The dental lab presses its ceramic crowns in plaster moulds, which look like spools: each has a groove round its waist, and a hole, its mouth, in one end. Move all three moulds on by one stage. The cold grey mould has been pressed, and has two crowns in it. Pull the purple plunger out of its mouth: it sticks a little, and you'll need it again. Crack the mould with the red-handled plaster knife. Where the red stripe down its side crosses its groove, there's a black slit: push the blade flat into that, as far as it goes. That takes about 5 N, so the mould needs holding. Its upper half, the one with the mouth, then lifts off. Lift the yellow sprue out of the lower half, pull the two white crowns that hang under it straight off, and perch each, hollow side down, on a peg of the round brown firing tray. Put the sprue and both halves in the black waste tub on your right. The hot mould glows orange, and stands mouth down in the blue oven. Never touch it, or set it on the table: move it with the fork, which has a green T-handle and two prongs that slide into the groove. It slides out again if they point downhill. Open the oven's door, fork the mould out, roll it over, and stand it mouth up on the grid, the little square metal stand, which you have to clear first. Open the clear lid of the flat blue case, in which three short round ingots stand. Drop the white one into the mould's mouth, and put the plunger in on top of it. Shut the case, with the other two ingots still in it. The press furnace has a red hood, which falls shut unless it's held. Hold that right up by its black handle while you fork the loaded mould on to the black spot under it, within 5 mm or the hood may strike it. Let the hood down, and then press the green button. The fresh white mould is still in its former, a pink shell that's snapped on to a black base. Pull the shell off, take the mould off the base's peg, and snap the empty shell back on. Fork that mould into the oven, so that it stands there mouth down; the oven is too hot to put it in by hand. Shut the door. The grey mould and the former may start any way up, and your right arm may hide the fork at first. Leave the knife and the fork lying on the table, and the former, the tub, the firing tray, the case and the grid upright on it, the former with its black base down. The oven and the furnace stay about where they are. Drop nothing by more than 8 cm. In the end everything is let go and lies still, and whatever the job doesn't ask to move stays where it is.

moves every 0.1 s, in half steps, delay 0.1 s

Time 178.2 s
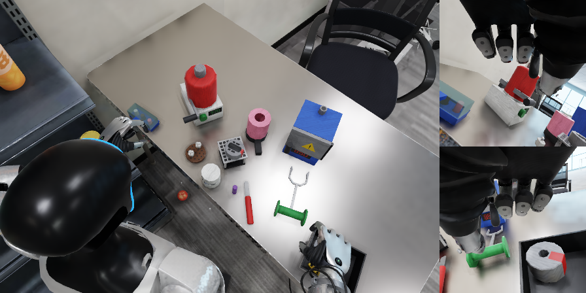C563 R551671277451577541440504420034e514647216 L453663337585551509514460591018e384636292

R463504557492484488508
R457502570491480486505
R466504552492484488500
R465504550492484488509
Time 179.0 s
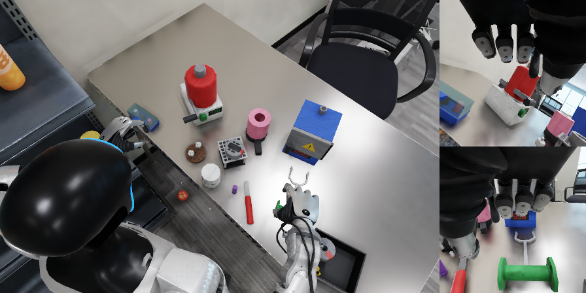C563 R538671297454585526458505409046e520651226 L453663337585551509514460591019e384636292

R463502557491482486509
R455500570493478483505
R467504550494484487500
R465506550494486487509
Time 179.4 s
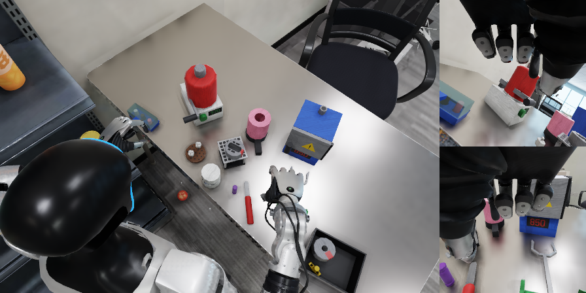C563 R531670308457589518469504405053e524653235 L453663337585551509514460591019e384636292

R463504557493484485509
R457500572493480483505
R470504551492486488500
R471508549492486488508
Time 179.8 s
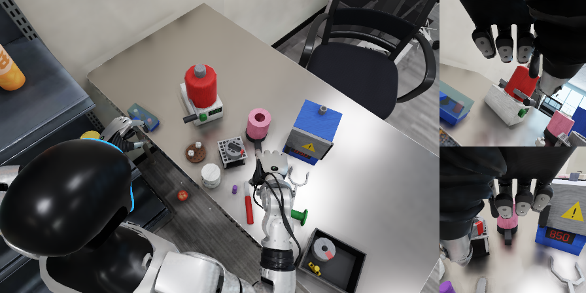C563 R524670318461592511480503402061e527654245 L453663337585551509514460591019e384636292

R467506556493484485508
R464500566495482483505
R470504553493486485500
R474508544495488489505
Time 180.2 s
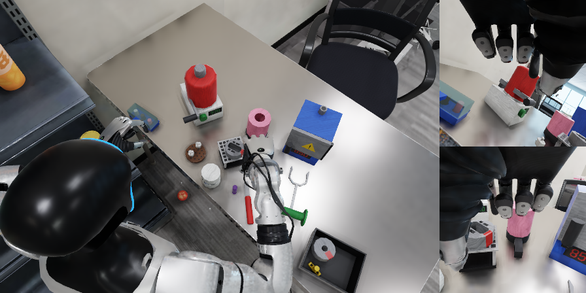C563 R518671327467594504490501400067e528653255 L453663337585551509514460591019e384636292

R478506536497490490505
R481504533500492492500
R484500530500492492500
R487498527502494493500
